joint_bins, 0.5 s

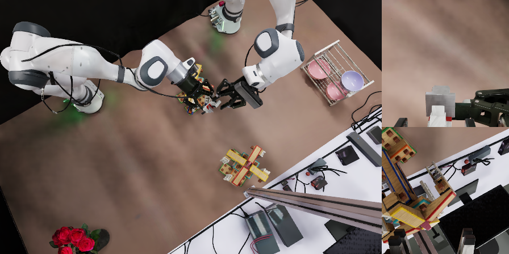R joints -16 11 69 -115 -88 146 -49, 502 -3 414, 81 31 -50, -2 87 50, 60. L joints 11 22 -53 -89 -30 123 33, 527 23 461, -13 -73 -67, -80 -32 51, 48. Camera 724 -233 1329, -19 12 -97, 53 85 0

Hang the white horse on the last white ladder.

128 129 128 128 128 128 128 61 128 128 128 128 129 127 127 1
